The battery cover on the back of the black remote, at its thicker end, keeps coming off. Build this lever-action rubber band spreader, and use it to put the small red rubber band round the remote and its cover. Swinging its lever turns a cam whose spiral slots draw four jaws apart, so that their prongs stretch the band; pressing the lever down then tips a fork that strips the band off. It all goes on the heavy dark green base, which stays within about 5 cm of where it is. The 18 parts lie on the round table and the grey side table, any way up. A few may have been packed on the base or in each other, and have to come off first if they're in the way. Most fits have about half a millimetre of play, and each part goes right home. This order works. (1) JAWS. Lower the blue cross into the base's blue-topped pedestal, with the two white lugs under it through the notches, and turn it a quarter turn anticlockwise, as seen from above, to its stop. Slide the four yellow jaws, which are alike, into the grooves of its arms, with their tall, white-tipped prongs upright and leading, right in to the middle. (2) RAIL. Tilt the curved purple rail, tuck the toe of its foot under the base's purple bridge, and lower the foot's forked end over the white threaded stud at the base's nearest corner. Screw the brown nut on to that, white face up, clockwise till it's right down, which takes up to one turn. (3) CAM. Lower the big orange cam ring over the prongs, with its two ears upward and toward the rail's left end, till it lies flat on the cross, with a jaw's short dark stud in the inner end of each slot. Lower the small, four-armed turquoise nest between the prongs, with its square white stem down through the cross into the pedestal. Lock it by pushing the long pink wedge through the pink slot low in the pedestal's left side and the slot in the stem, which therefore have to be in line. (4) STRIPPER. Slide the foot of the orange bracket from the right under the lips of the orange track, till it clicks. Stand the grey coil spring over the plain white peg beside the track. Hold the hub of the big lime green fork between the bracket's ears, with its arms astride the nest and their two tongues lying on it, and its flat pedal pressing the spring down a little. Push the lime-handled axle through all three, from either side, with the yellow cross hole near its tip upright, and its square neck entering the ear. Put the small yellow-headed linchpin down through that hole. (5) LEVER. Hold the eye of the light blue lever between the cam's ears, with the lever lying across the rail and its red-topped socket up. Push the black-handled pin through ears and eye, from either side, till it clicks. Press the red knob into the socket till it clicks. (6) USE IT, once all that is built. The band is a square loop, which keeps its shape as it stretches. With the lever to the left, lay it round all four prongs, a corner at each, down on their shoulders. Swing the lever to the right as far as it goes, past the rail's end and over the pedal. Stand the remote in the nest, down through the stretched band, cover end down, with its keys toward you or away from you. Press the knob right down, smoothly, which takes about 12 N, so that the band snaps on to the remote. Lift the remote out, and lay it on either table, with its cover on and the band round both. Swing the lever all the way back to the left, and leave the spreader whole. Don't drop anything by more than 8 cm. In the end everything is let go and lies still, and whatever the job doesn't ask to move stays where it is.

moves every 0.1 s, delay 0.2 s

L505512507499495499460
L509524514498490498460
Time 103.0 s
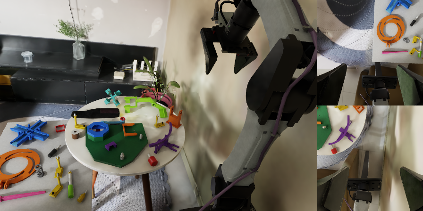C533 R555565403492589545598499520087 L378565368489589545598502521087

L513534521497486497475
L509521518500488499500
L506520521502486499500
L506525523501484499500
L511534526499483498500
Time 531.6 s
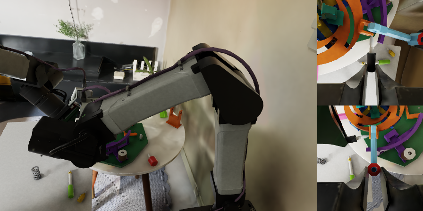C533 R468616366487551585599502514020 L452623379571570494531462413013

hold
hold
hold
hold
hold
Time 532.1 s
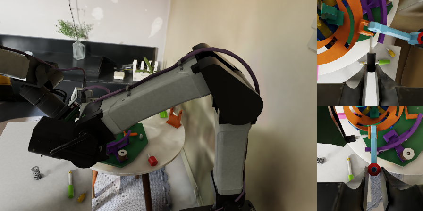C533 R468616366487552585599501514020 L452623379571570494531461413013

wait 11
R499501501
R498501502
R498501502
R498501502
R498501501
R498501501
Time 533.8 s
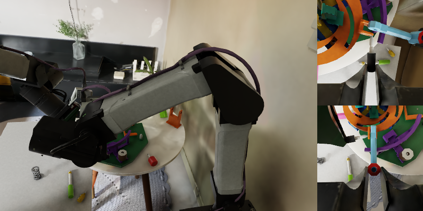C533 R469615367487552585599500515020 L452623379571570494531461413013

R498501501
R498501501
R498501500
R498501500
R498500500
R498500500
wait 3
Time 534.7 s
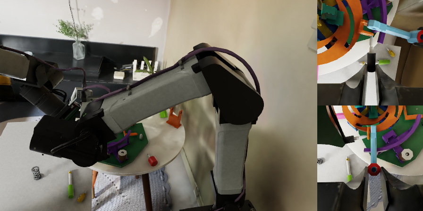C533 R469616367488552585599500515020 L452623379571570494531461413013

hold
hold
R499501499
R499501498
R499501498
R499501498
R499501498
R499501498
R499501498
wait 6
R498499500
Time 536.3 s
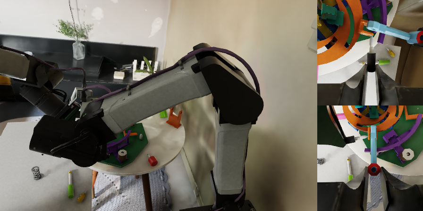C533 R468616367487552585599501514020 L452623379571570494531461413013

R498498500
hold
hold
hold
hold
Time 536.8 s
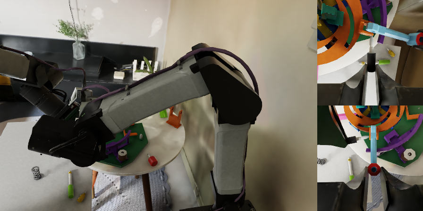C533 R468616367487552585599502514020 L452623379571570494531461413013

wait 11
R501501500 L495501501500501500490
R501502500 L491501501
R501504500 L490502503501504500490
R500505499 L491502503500507500490
R501506499 L491502503499508500490
R501506499 L490503500499508500490
R500507499 L490503497498509500490
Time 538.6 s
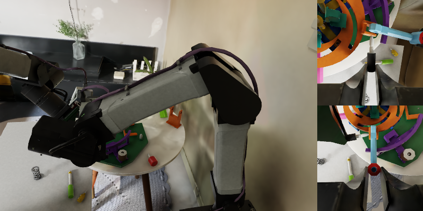C533 R468616367488552585599501514020 L452623380571570493528463411013

R500509499 L489502497498509500490
R500511499 L490502498498509500490
R501512499 L490502496497508500490
R502513499 L494501494497507500490
R501513499 L497501493496505500490
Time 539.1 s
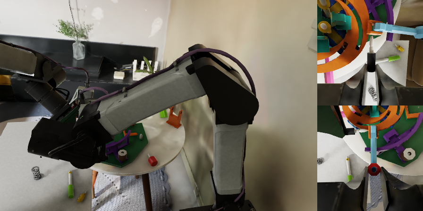C533 R468617367488552585599499514020 L450625383570570487517466408013

R500511499 L497500492496503500490
R500509499 L497500492496502500490
R500507499 L496500492496501500490
R501507499 L496500493496501500490
R501506499 L496500493496501500490
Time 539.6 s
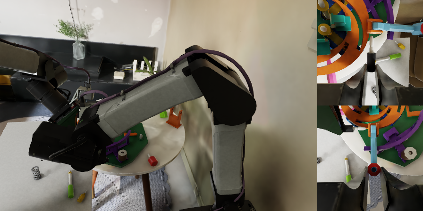C533 R468619367489552585599499514020 L450625384569570484513466407013

R501506499 L496500493496501500490
R500504500 L497500493496501500490
R500502500 L498499495
L498499498
hold
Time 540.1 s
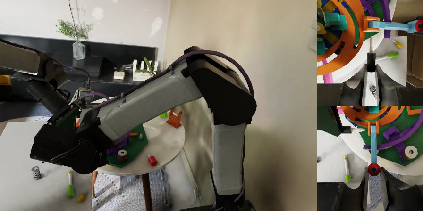C533 R469621367488552585599499514020 L450625383569570482512464407013

hold
hold
hold
hold
hold
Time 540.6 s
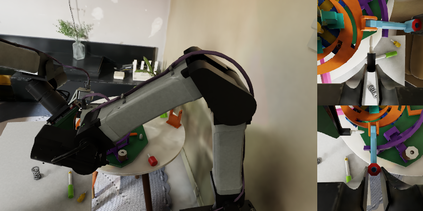C533 R468621367488551585599500514020 L450625382569570480511462408013

hold
L501500501
R501501498 L502500501
L503500501
L504500501
L505500501
L506499501
L506500501
L505500501
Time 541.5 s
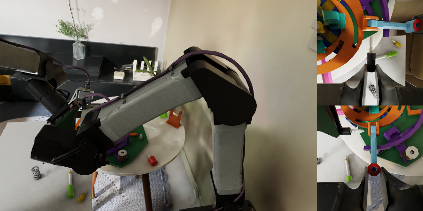C533 R468621367488551585599501514020 L450625382569570480512463408013

L504500500
L504500500
L504500500
L504500500
L504500501
L503500501
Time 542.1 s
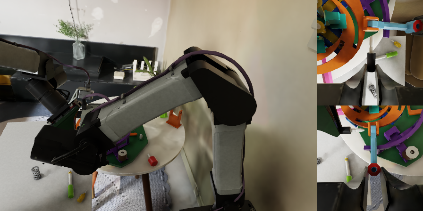C533 R468621367488551585599501514020 L450625382569570481512462408013

L502500501
L501500502
hold
hold
hold
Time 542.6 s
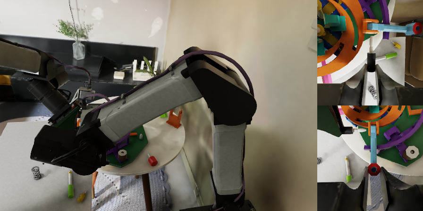C533 R468621367488551585599501514020 L451625382569570481512462408013

hold
L501500499
L502501499
L502501499
L502501498
L503501498
L505501499
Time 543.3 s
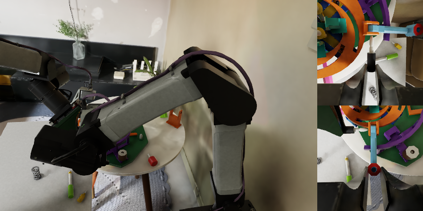C533 R468621367488551585599501514020 L451625383569570481512463408013

L506501499
L507501500
L506501501
L506501501
L504501502
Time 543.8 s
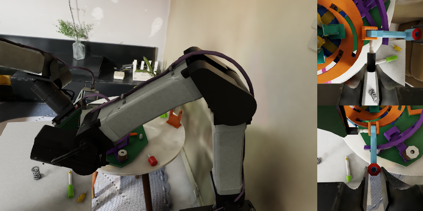C533 R468621367488551585599501514020 L453625382569570481512463408013

L502501501
hold
hold
hold
hold
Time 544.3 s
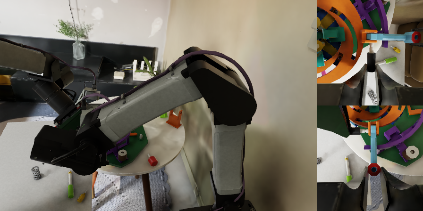C533 R468621367488551585599501514020 L454625382569570481512463408013

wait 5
L503501501
L505501502
L507501502
L508501502
R499499501 L507501502
R499500501 L506501502
R498500500 L506501502
R497500500 L506501502
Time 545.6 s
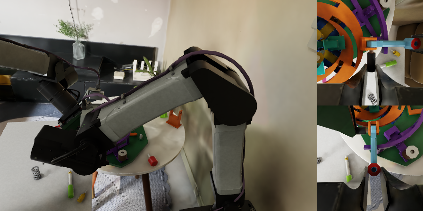C533 R468621367488551585599501514020 L457625383569570481512463408013

R497500500 L506501502
R496499500 L508501503
R496499500 L507501502
R495499500 L506501502
R494499500 L505501502
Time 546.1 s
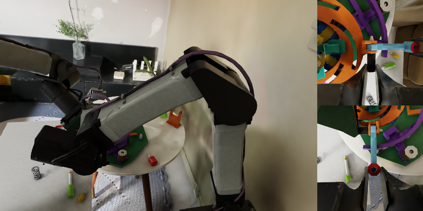C533 R469621367488551585599500514020 L459625383569570480514461409013

R494499500 L505501502
R494500500 L505501502
R494499500 L505501502
R494499500 L504501502
R494500500 L503501502
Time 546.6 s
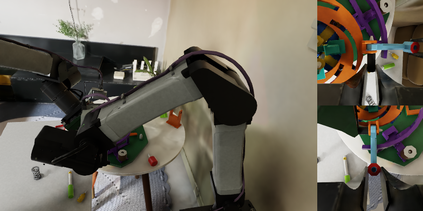C533 R469621367489551585599499514020 L459625383569570480514460409013

R494500500 L503501502
R495500500 L503501502
R495500500 L503501502
R495500500 L503501502
R495500500 L503501502
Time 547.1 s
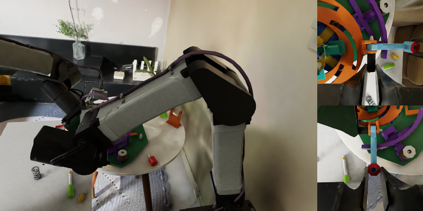C533 R469621367489552585599498514020 L459625383569570480514461409013

R495500500 L503501502
R495500500 L503501502
R495500500 L503501502
R495500500 L503501502
R497500500500500501490 L502501501
R498500500 L501501501501500500490
R498500500500500501518 L501501501501500500514
R498500500500500501518 L501500501501500500509
R499500500500500501516 L501500501501500500507
R506496503503501498500 L495500501
R509496504503501497500 L491500501
R509496505503501497500 L492499501
R509496504503501497500 L493499500
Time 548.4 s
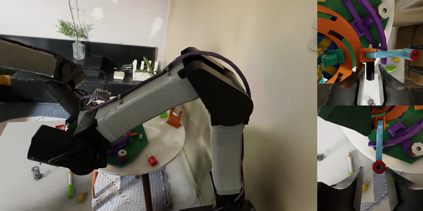C533 R466622365486554583599502515036 L462625383569570480511463408022

R508495504503501497500 L493499500
R507495504503501497500 L494500499
R507496504503501497500 L495500499
R505497503 L496500499
R504497502 L497500499
R502498501 L498500499
hold
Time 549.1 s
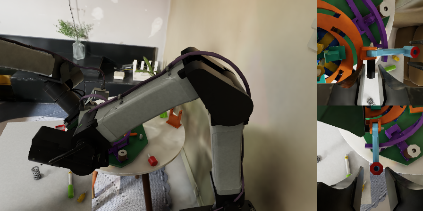C533 R468622366488552584599499514036 L461625383569569481513462409022

hold
hold
hold
hold
hold
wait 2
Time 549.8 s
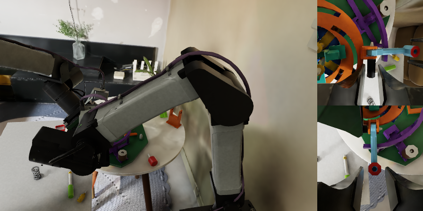C533 R468621366489552585599498514036 L461625383569570481513462409022

hold
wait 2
R503492489 L489491501499500500500
R507485479500500499500 L477482504499499500500
R508471479500500499527 L467475499502497502517
R508460485500501499527 L465470492505496504517
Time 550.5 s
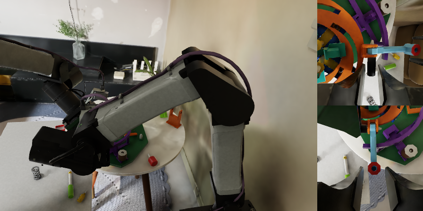C533 R469621366489552585599499514036 L460625383568570480513462409022

R511459495500502498517 L470470483507497505511
R521472511497505497500 L473475476508496506500
R530486523495508496500 L472485475508495507500
R535496532492510497500 L469492476509493509500
R528504525492508496500 L479495489508495506500
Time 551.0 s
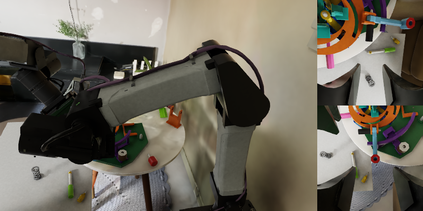C533 R470606361488553584599503513063 L445616380564576491522470407038

R528512521490506495500 L479498493510494506500
R528517521488506495500 L477503494511493507500
R532519526486507496500 L471506487511491508500
R524514521489505498500 L479501495511493506500
R519513518488504500500 L484511501510494505500
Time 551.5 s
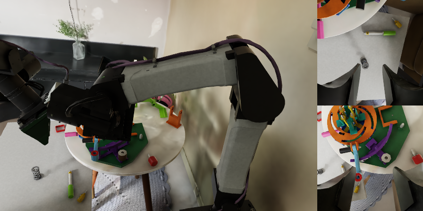C533 R481603374500558581600505497063 L434616371556583501531480407038

R518514518488503501500 L486525502509494504500
R521515525486505501500 L484537498508493505500
R516513520489504501500 L488525503508494503500
R513513519489503502500 L489522509511494503500
R514514520488503503500 L488523512513494503500
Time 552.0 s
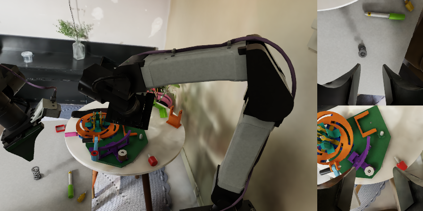C533 R494605385510567574598505482063 L426626364549587509539488409038

R519514526487505504500 L485532505512494504500
R515512520489503503500 L488524507510495503500
R512513519489502504500 L494509514510497502500
R512513521488502504500 L499497520510498500500
R516514528488505505500 L501495517508499499500
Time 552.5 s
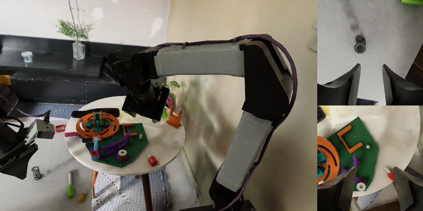C533 R504607395517574564595504469063 L420638360543589516544495410038

R509511523490503505500 L502496512506499499500
R505513524490502505500 L502496510505499499500
R506516527489502505500 L502496509504499499500
R512518533487504505500 L502497507503499499500
R508516525490503505500 L502498504
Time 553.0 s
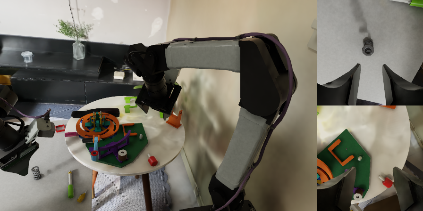C533 R513608403521581555591504458063 L420637364543588521544500410038

R506516524490502505500 L502498502
R508517525489502505500 L501499501
R511518530488504505500
R512518524488503504500
R509518516488501504500
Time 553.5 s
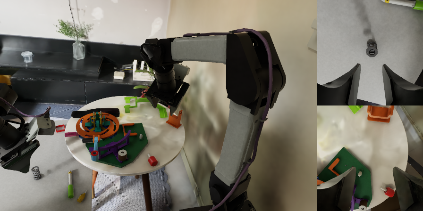C533 R521610415523586545585505447063 L420637365543587524545502411038

R505517511489500504500
R505516511489500504500
R506517511490500503500
R504516508490499503500
R502516505491499503500
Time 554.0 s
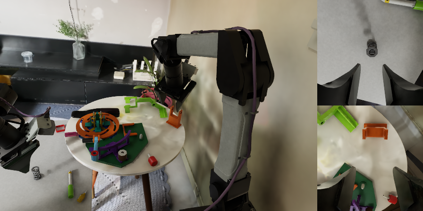C533 R527612423524589538580504440063 L420637365543587524545502411038

R501516504491498503500
R501516504491499503500
R501516505491499503500
R501516505492499503500
R499516502492498503500
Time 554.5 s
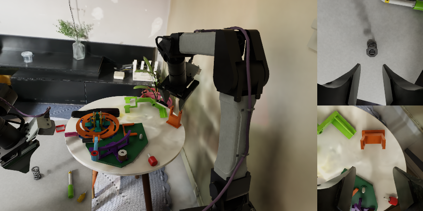C533 R530613426524591534578502437063 L420637365543587524545502411038

R497515500493497503500
R496514499493497503500
R495514499494497503500
R496514499494497503500
R496514499494497503500
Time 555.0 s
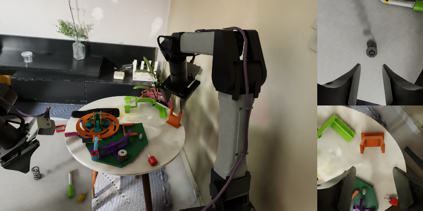C533 R531614428524592532577502436063 L420637365543587524545502411038

R497512499495497502500
R497507500497498501500
R497502500
R498499501
hold
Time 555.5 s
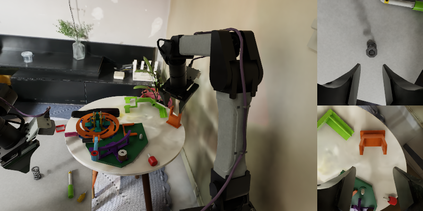C533 R530617427522594527578500438063 L420637365543587524545502411038

hold
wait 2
R502508502
R504516505
R505522507
R507527509
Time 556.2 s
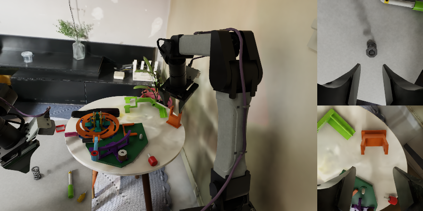C533 R530617427521594527579500438063 L420637365543587524545502411038

R507530510501500501500
R506530511
R505528511
R504524511
R503521510
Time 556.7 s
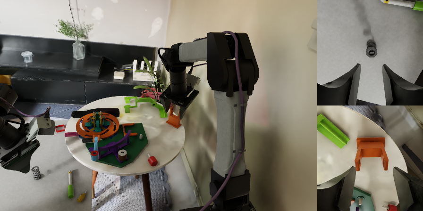C533 R533625429522594524579498438063 L420637365543587524545502411038

R502515509
R502514507
R502514506
R503515505501501501500
R503516504
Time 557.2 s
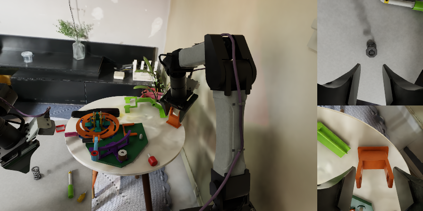C533 R533631431521594526579499439063 L420637365543587524545502411038

R504516504
R503514504
R503511503
R502509502
R502508501
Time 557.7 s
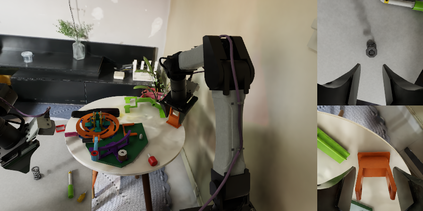C533 R534634432521594525579499438063 L420637365543587524545502411038

R502508500
R502508500
R502506501
R500502502
R500501502
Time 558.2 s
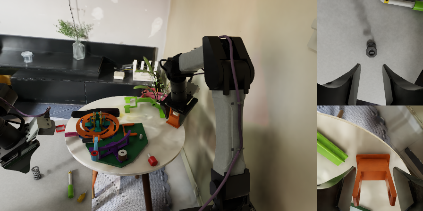C533 R535636432521594525578499438063 L420637365543587524545502411038

hold
hold
R500501499499499500460
R500500499499500500460
R500500499499500500460
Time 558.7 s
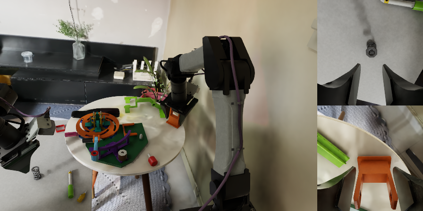C533 R535636433521594527578500438056 L420637365543587524545502411038

R500500499499500500460
R500500499499500500460
R500500499499500500460
hold
hold
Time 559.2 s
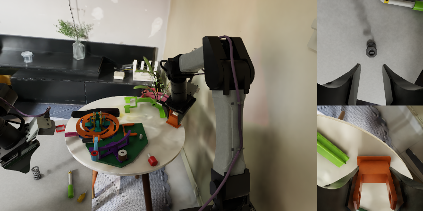C533 R534636433521594527579500438046 L420637365543587524545502411038

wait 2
R500485500500499500490
R499470499500497500490
R497465498500489500490
R494464497501482500490
R493468494502476499490
R491467494503473500490
R488466496505471501490
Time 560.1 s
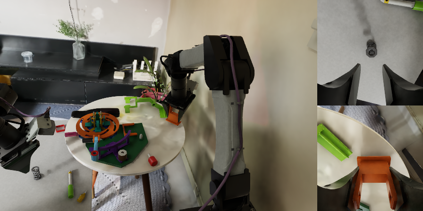C533 R534633433518595525583499444046 L420637365543587524545502411038

R486469495505471501490
R483475493505470501490
R481480491505469501490
R479482490505469501490
R478481494507469502490
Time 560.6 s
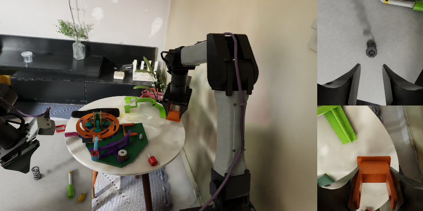C533 R532629431510596527597497475046 L420637365543587524545502411038

R477479497508470503490
R476479497508470503490
R476479497508470503490
R476480496508469503490
R477480496508469504490
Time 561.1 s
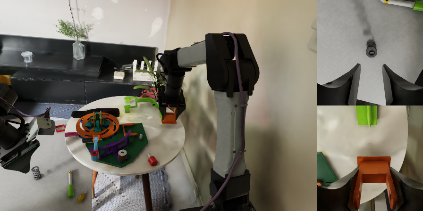C533 R526629427499596527600498509046 L420637365543587524545502411038

R477480496508469504490
R477480496508470504490
R477480495508470504490
R477480495507469504490
R477480495507469504490
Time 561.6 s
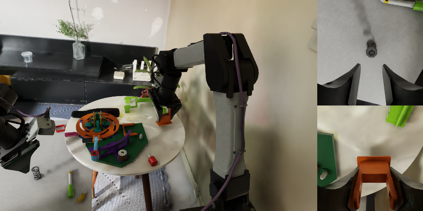C533 R521629425489596524591500542046 L420637365543587524545502411038

R477480494507469505490
R476480493507469505490
R477480493506469504490
R477480492506469504490
R477480492505469504490
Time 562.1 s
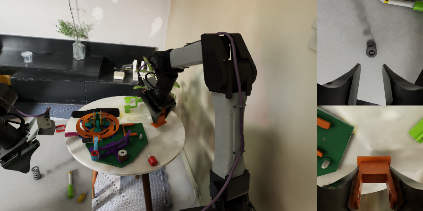C533 R515629423479596519571501570046 L420637365543587524545502411038

R477480492505469504490
R477480492504469504490
R478483490503469503490
R479486489503469503490
R479490488502469502490
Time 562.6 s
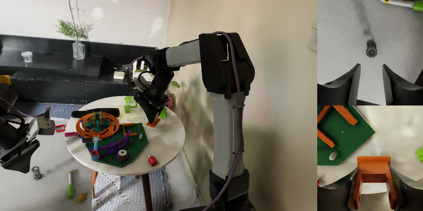C533 R509627421471595513543500590046 L420637365543587524545502411038

R480492487501469502490
R480492487500470502490
R484491489500477502490
R485491489500477502490
R486491488500476502490
